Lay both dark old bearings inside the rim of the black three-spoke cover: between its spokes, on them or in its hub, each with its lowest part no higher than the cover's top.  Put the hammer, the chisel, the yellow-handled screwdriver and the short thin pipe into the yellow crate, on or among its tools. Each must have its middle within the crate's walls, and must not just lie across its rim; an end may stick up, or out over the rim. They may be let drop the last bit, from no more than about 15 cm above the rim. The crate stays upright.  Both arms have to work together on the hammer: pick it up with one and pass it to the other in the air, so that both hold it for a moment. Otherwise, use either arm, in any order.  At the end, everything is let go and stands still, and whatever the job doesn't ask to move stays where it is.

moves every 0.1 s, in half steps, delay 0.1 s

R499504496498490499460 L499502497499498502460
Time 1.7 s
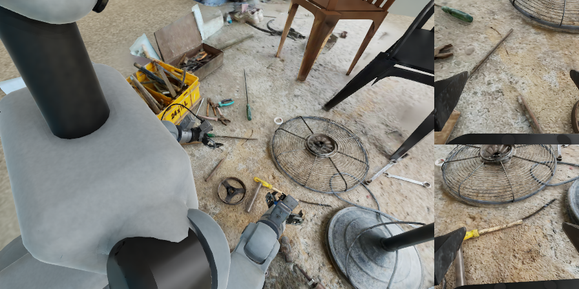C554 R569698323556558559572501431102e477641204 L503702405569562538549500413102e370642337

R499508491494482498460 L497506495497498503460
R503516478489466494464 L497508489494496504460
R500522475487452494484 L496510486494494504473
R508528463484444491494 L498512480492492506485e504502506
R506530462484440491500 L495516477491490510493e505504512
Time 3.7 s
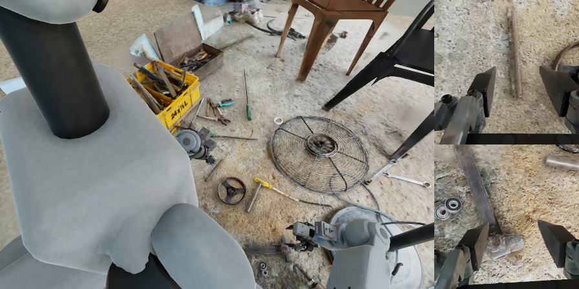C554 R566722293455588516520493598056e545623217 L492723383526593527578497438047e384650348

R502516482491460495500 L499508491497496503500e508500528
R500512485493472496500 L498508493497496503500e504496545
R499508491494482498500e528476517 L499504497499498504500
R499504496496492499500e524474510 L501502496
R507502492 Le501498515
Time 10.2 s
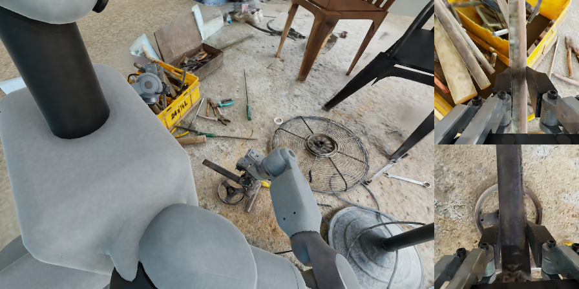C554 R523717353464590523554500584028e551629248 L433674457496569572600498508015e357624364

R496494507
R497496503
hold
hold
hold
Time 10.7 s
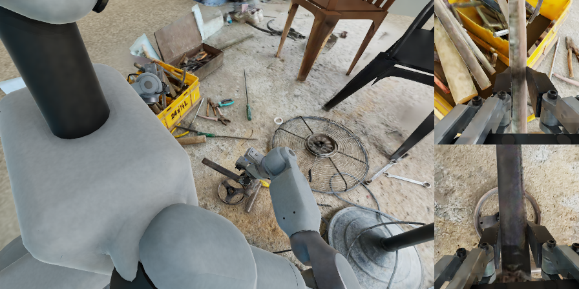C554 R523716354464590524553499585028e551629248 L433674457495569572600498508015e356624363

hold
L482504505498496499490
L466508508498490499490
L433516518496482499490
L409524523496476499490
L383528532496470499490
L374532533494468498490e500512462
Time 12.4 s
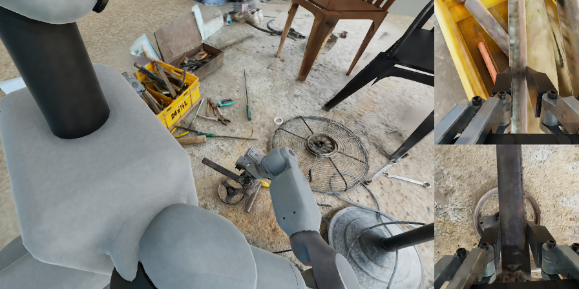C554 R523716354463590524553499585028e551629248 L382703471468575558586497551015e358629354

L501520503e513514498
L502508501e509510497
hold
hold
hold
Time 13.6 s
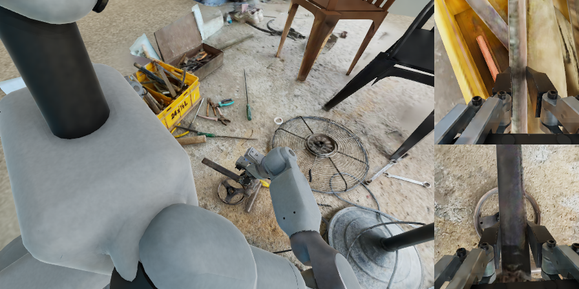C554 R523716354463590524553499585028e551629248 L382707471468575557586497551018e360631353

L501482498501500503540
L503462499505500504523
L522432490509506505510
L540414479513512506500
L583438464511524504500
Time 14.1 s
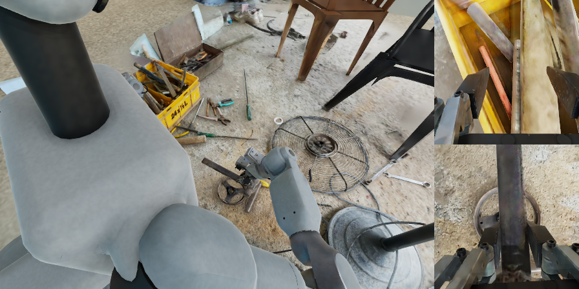C554 R523716354463590524553499585028e551629248 L384697470467571562587498549062e358630352

L615472449508534502500
L631502439502540501500
L633514438501540498500e498500480
L631518439503540499500e502506486
L632520437502540501500
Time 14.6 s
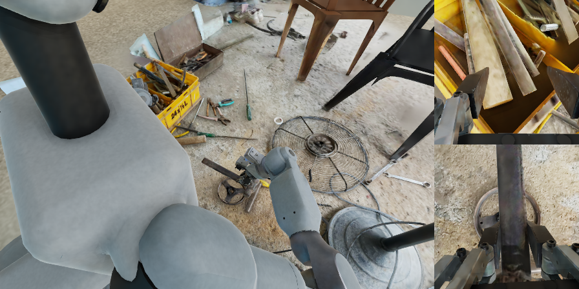C554 R523716354463590524553499585028e551629248 L413691459487566574598497520062e355627348

L630518437500540500500
L630516435500542500500
L626512429502548501500
L624514422500552500500
L614514415500556500500e484474522
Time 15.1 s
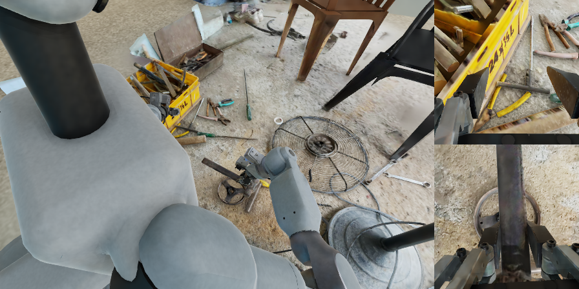C554 R523716354463590524553499585028e551629248 L446694444517564575598497481062e354625352

L609512409500560500500e482468530
L596512403499562502500
L590508403499566502500
L576508402499566504500
L564506405501564503500
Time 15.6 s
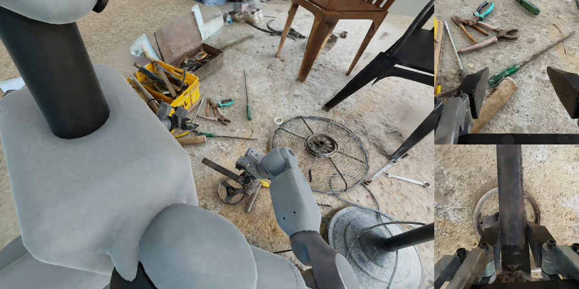C554 R523716354463590524553499585028e551629248 L474695421556562555572498430062e350615364

L554504404499564502500e500448565
L546506403499564504500
L544504409499564504500
L546502410499564502500
L547498414500564500500
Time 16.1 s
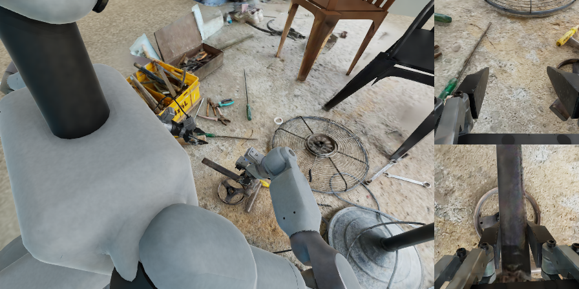C554 R523716354463590524553499585028e551629248 L489695396576563513519498402062e353604382

L547500412499564502500
L550498417501564503500
L550496417500564500500
L559516420500556500500
L567540423500548500500
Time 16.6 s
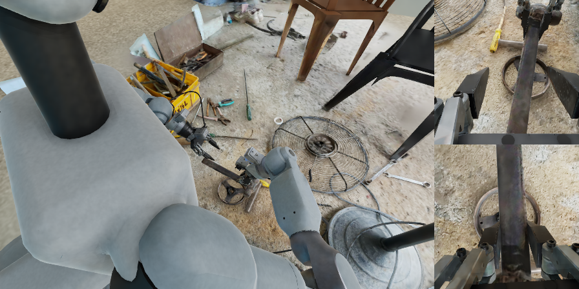C554 R523716354463590524553499585028e551629248 L502695372570564468460498408062e365609393

L563558441498526499500
L555572467
L536568472
L528552478
L524540485
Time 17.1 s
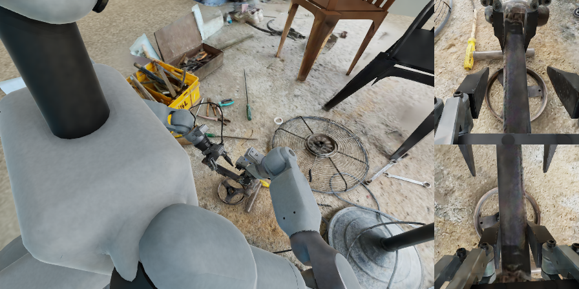C554 R523716354463590524553499585028e551629248 L515709360564564457445498416062e381629390

L522536484
L519530485
L517526487
L509516492
L501508496
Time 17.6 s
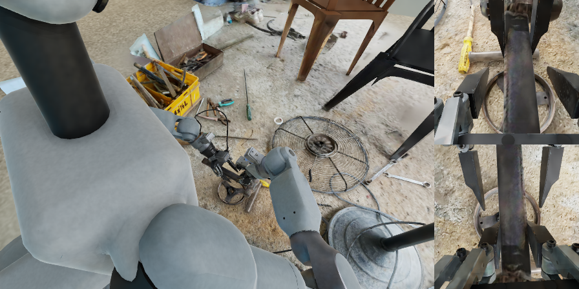C554 R523716354463590524553499585028e551629248 L520716357564564457446497416062e386635387

hold
hold
hold
hold
L501500498500500500460
L501500498500500500460
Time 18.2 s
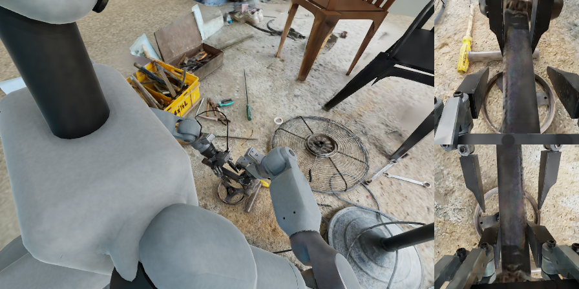C554 R523716354463590524553499585028e551629248 L520717357564564457446497416057e387636387

L501500498500500500460
L501500498500500500467
L499500497500500500474
L499500497500500500474
L501500498500500500474
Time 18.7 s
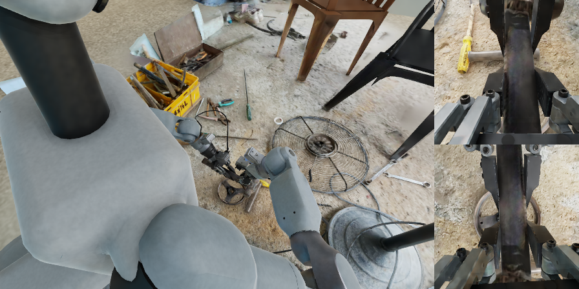C554 R523716354463590524553499585028e551629248 L521717357564564457446498416028e387636387

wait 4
R499500502500500500523
R499500502500500500523
R500500500500500500520
R502508492498500499506 L506488500
R508492488 L506488500
R516476482 L506490500
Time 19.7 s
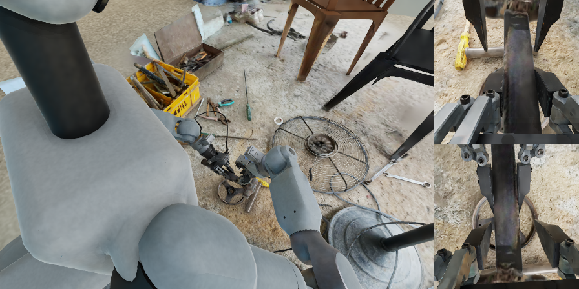C554 R522714355463590524553499585049e552628248 L520718356563565457446497416028e386635387

R532446472 L491490510
R541424465 L477490520
R549436432498512499500 L455488542501492498490
R548460398498522499500 L442482555501484498490
R537506367496528499500 L434478575500466500490
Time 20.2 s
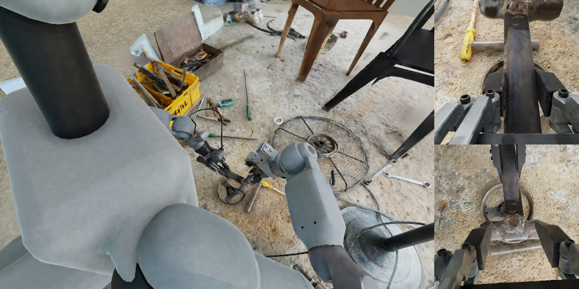C554 R531699345464590527558499582049e555620236 L513717362565564460449497414028e380631387

R523530364498530499500 L436470589501448498490
R514548359496530501500 L437468591501440498490
R516550360494530500500 L441468586499438497490
R516556360490530499500 L443468587501436498490
R518562361488530498500 L444466589501436498490
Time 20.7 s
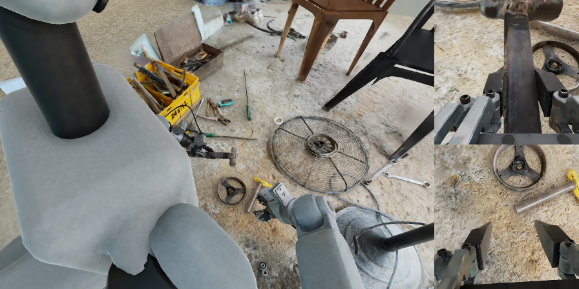C554 R539705313474590535578498563049e546607204 L497711386576564497498498400028e361618381

R515568362486530498500 L446466588501438498490e456498423
R517572363485530495500 L446466590503438499490e465512413
R513570368485526495500 L443464593501434496490
R515570370484524497500 L442464595501436496490
R511562388484522497500 L436464593503436499490
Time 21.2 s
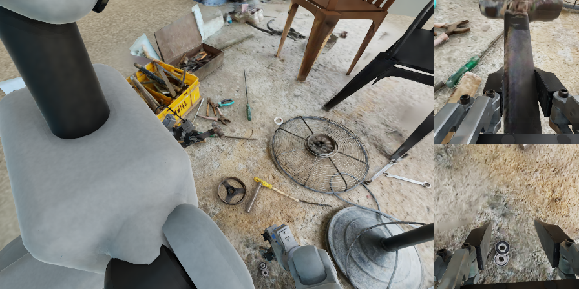C554 R545719284487594533591499541049e540593190 L481705410565564541555497417028e352619361

R509554402486518498500 L429464595503436499490
R502540427490512499500 L422464592501436496490
R504532441490508499500 L413464594503436497490
R500520462494504500500 L405462593503436499490
R498512474 L399464591501436498490e556558443
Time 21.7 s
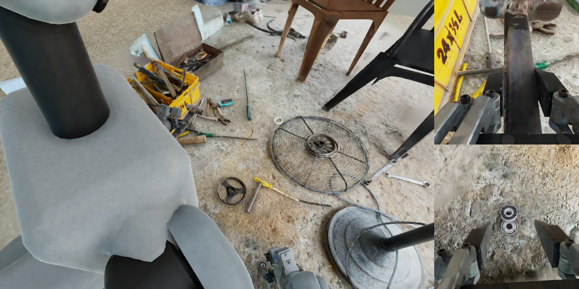C554 R547727269492596528596499529049e539589188 L458700432530566569593497463028e357630342

R499510479 L393464590503440499490e559554454
R498510480 L386468585503442499490
R498510480 L378472578500444500490
R498510480 L375474573500446500490
R498510480 L372474572500448500490
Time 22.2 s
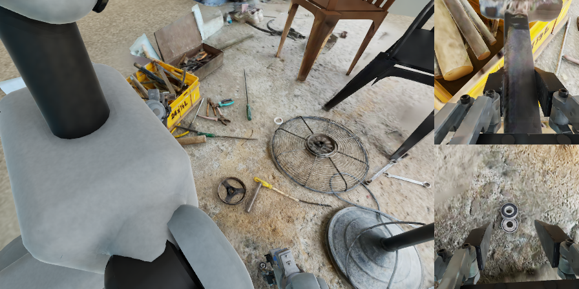C554 R547727269492596528596499529049e539589188 L429695450491568573599496516028e371642334

R498510480 L369476567500450500490e535524534
R499506485 L369476567500450500490e536522545
R499504491 L369474567499452502490
R500502494 L383486563499456502490
R499502496 L394498556498460499490
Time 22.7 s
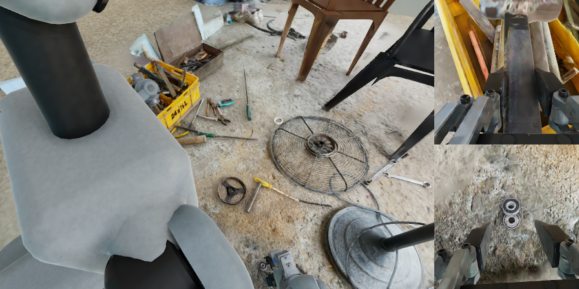C554 R547728267492596527596500529049e538589188 L397693464461571559582497557028e381648342

R501502496 L421524544495472496490
R501502496 L436538536494480498490e539512536
R501502496 L456548526494488498490e537512522
L470552520495492496490
L481538513497496497490
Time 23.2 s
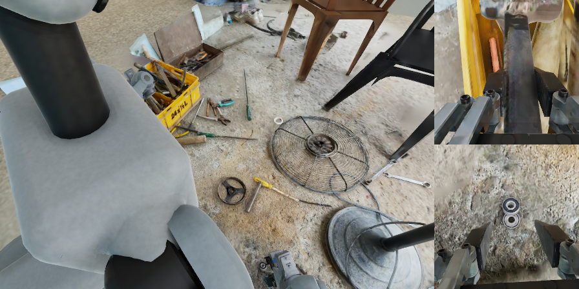C554 R547728267492596527596500529049e538589188 L382703472454575547569497572028e389652351

L484524512
L489504513
L495496509
L499492508
L499492508
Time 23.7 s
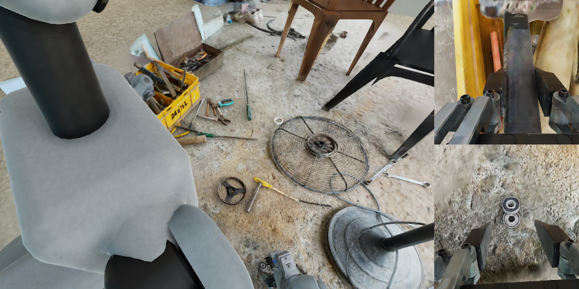C554 R547729266492596526596500529049e538589188 L380708472454577545568497574028e390652352

L498492508
L498492508
L498494506
L498494506
L498494508
L498494508
L498494506
L500494506
L500494506
L498492506500500500522
L498492506500500500522
L499474504501502503519
L501462498503502505506
L522434490508508509500
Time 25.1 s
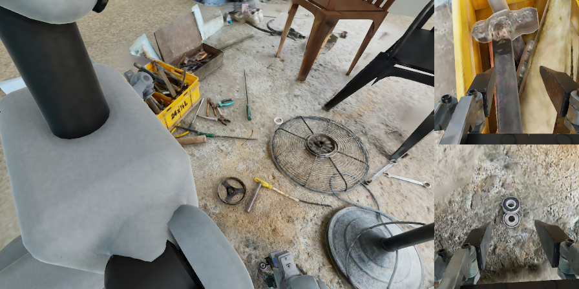C554 R547729266492596526596500529049e538589188 L380704473454576546568497573048e390652352

L543414482509514511500e500504468
L591442471508530507500e494504452
L625474465507540504500
L637504454503546503500
L639510459501548503500
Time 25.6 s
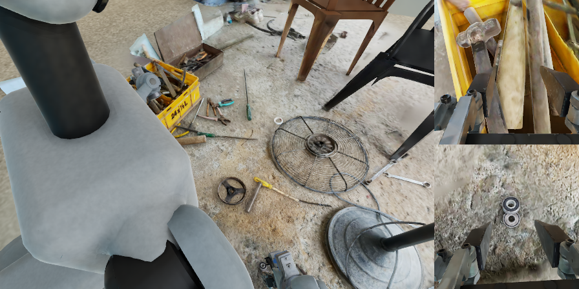C554 R547729266492596526596500529049e538589188 L400690468462569562583495556048e388652344

L636516456501546503500e457480484
L638516456501546503500e456478499
L634516455501546503500
L636516456501546503500
L634516455501546503500
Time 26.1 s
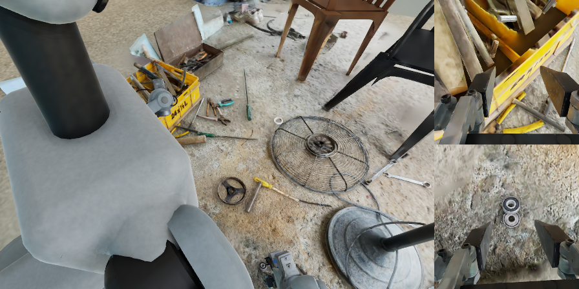C554 R547729266492596526596500529049e538589188 L437692459490566574598495518048e380648341

L637518454501546503500e484488537
L632520448501542504500e492492539
L632522444499542504500
L628526434495540503500
L619526429495536503500
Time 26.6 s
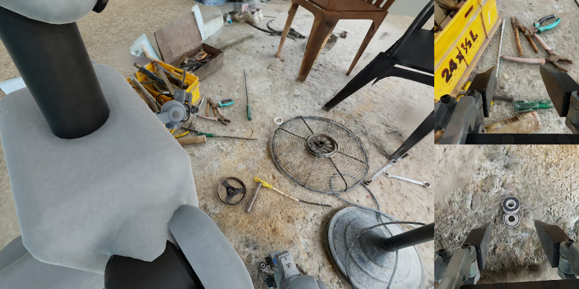C554 R547729266492596526596500529049e538589188 L472694447518565573598495480048e379647349

L617528418493532502500
L610532412492530504500
L603536401489526503500e539516517
L597538395487522502500e543516516
L587538387486518504500
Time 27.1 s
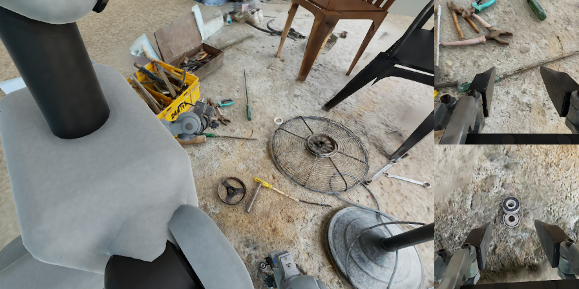C554 R547729266492596526596500529049e538589188 L500700425536570562589494455048e388650353

L579542380484514505500
L570544375481510507500
L562544373481508507500e554516494
L557544369479506506500e552512500
L554542372481506507500
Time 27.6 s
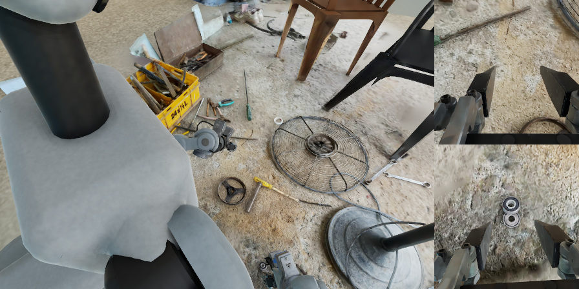C554 R547729266492596526596500529049e538589188 L519710395538580547585489449048e402656349

L553544368481504507500
L549546367481502507500e561510473
L547546372481502507500e561506488
L546542383483504507500
L537536398485504508500
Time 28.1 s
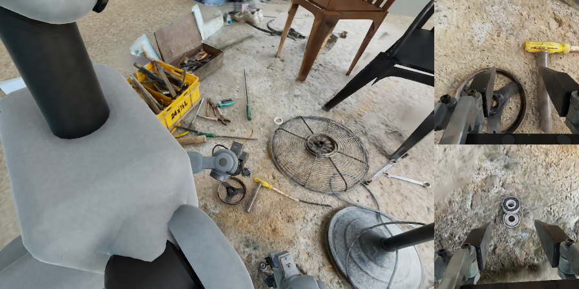C554 R547729266492596526596500529049e538589188 L533719363536588531585483450048e416658343

L527532416487504506500e545500498
L518524445491502503500e532500523
L513518466
L503512484
L497508491e508500509
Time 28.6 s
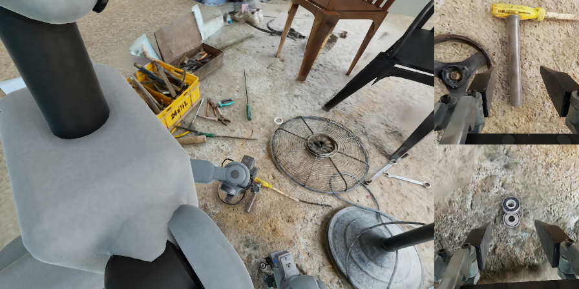C554 R547729266492596526596500529049e538589188 L540724347534591523585481450048e425658341

L496506499e505500512
L496506501
L497506497
L494506498
L494506498
L494506498
L494506498
L494506498
L496504499
L496504499
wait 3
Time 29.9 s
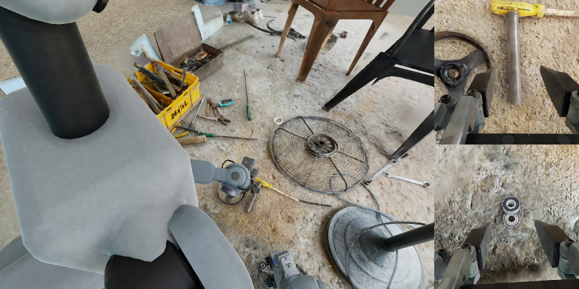C554 R547729266492596526596500529049e538590188 L539725346534591523585481450048e426658343

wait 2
R499514504 L504518501499500502495
R498528508 L508534502499500502495
R493552515 L517558506e525496533
R496566520 L522576509e535494543
R494566517 L520578521
R498558514 L519570521
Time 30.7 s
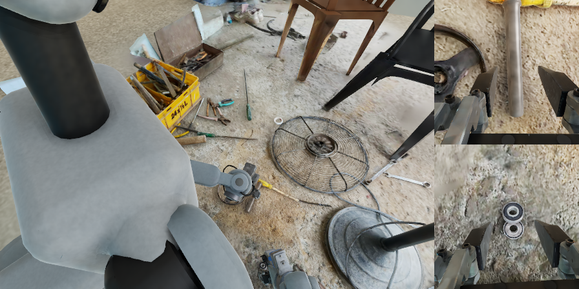C554 R545740269492596526596500529049e537599191 L542738346533592522585481450044e431658347

R499544510 L518550516
R499534508 L517536514e533490534
R502526507 L515526511e531490540
R499522508 L515520518
R500512506 L508510507
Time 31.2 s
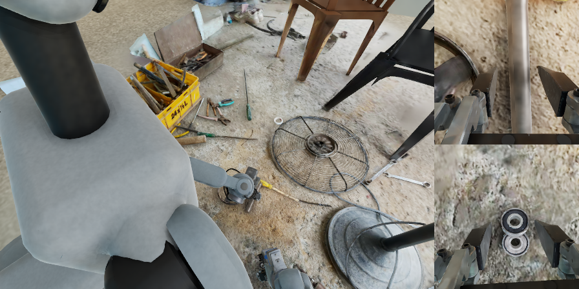C554 R545749271492596526596500529049e536608194 L545750349533592522585482450044e437656352

R501504504 L504502501
hold
hold
hold
hold
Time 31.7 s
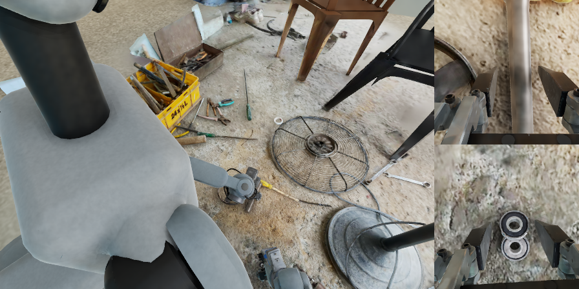C554 R545750272492596526596500529049e536610195 L546750350533592523585482450044e438656353

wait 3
R500500500500500500460 L502500501500498500460
R500500500500500500460 L502500501500498500460
R500500500500500500462 L500498500498500499468
R500500500500500500469 L500498500498500499477
R500500500500500500469 L502498501500500500477
